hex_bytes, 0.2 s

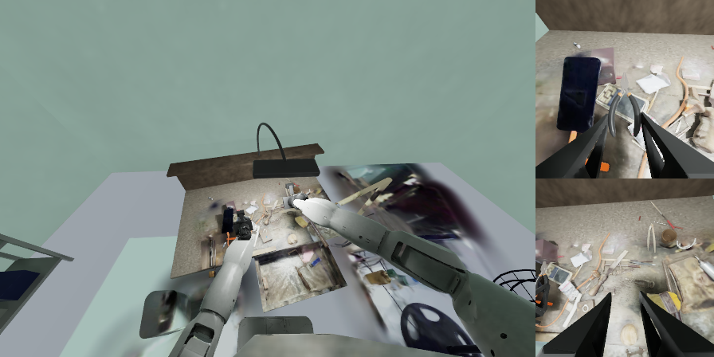R 121 752 524, -20 81 55, 97 7 23, 41. L -159 874 463, -25 59 77, 95 0 30, 47. Base. Camera 955, 0 72 69, 100 0 0

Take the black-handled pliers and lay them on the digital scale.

7E48087F08128018148897A77E284F7FB7D87FDF60800800800
